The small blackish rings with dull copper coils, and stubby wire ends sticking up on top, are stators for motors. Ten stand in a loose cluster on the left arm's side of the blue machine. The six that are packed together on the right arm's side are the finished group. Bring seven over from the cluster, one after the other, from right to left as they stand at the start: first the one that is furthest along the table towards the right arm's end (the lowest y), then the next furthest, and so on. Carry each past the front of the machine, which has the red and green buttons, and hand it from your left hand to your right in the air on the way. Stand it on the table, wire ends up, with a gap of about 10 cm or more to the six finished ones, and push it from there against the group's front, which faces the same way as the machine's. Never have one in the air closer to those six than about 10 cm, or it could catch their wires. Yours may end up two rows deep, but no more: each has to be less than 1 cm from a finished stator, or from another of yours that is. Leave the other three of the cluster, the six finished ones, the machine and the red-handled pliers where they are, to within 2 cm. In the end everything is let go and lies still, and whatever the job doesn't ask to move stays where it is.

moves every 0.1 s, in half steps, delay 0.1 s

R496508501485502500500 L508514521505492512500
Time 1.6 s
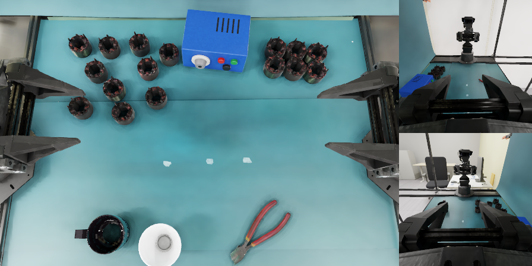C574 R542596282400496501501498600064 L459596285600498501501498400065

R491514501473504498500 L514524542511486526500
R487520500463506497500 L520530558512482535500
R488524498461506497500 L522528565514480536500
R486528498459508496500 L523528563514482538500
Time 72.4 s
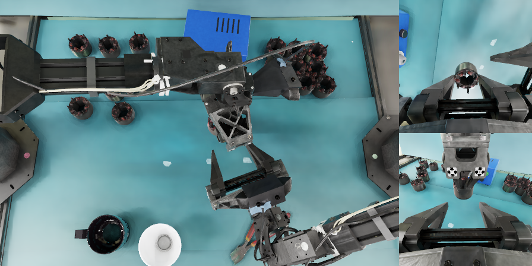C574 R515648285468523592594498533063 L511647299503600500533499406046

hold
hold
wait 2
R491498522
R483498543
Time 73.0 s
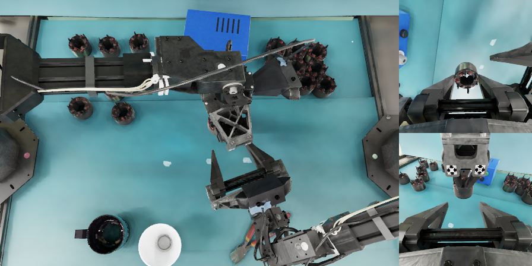C574 R514648285468523592594498534063 L511647299503600500533499406046

R478498560
R480498565
R484498554
R490498539
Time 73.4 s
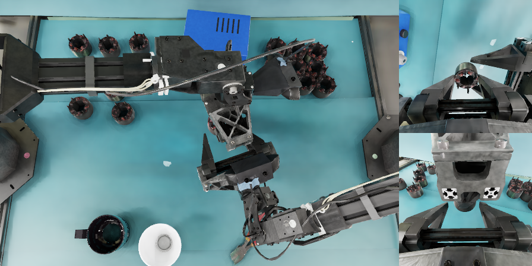C574 R510648295469524592595499533063 L511646299503600500533499406046

R496498520
R502496507
R504498501
R504498501
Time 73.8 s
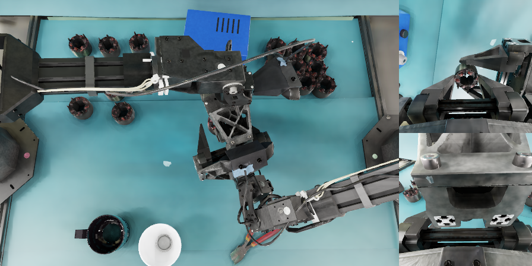C574 R509648298468524592594499533063 L511646299503600500533499406046

R504496499
R506498500
R504498499500500500460
R502496501500500500460
R502496501500500500471
R499494498499498502478
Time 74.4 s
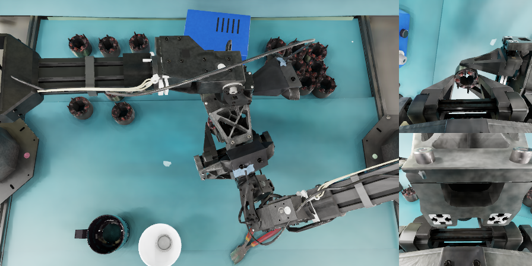C574 R509648299469524592594498533044 L511646299503600500533499406046

R501496498499500502478
R500496500500500500478
R499496498 L500502500499500502514
L500504500499500502512
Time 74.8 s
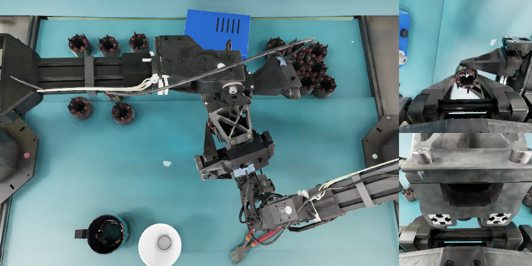C574 R509648299468524592594498533044 L511646299504600500533499406047

L502502501500500500509
L504502501
L502504501
hold
R500510500 L502488501
R500518500 L499476502
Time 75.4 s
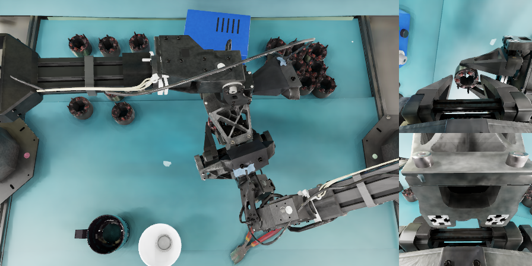C574 R509648299469524592594498533044 L511646299503600500533499406056

R499528498 L498460501
R501540498 L496450505
R515536492 L488452519
R527530485 L476462537
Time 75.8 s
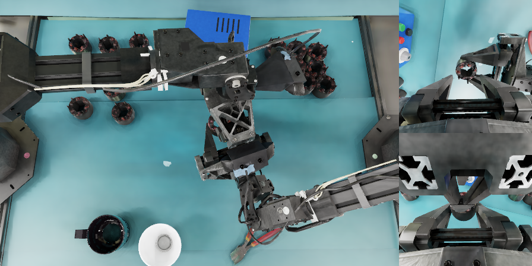C574 R510650299469524592595499532044 L510641299503600500532499405056

R540526485502502499490 L462476557
R545522489501506498490 L449488566
R541518496501508498490 L451494558
R538516499501512498490 L450500556499498502508
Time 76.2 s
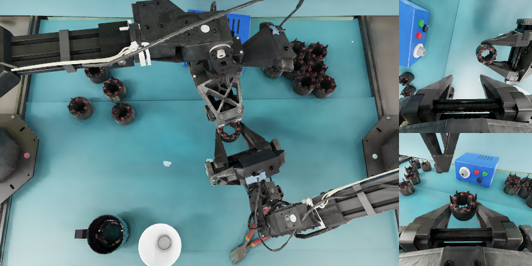C574 R516654296471524592595499531044 L504636309504600500532499405056

R539512501501514498490 L446508555499498502508
R541512502500516500490 L440512561
R531512501498512499490 L455508545
R530510503499512498490 L455508545
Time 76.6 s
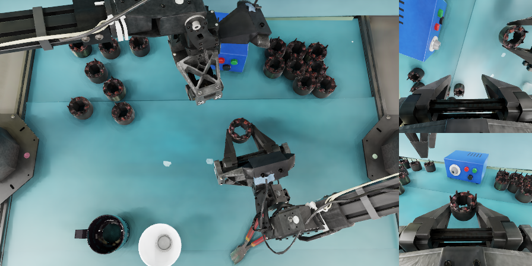C574 R521655296477525594597499524044 L497637318504600500533499406063

R534510506501516498490 L450512548
R540510506500518500490 L443514558
R530508505500512500490 L454512547
R532510505501512498490 L454512547
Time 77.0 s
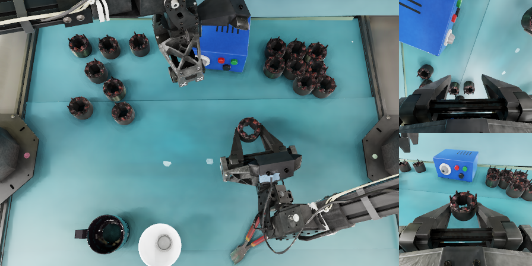C574 R527656297486526596599499514044 L488638328504600500533499406063

R536510507501514498490 L450514548
R540510506501516498490 L441514555
R530508505500512500490 L453512544
R530510505500512500490 L453514544
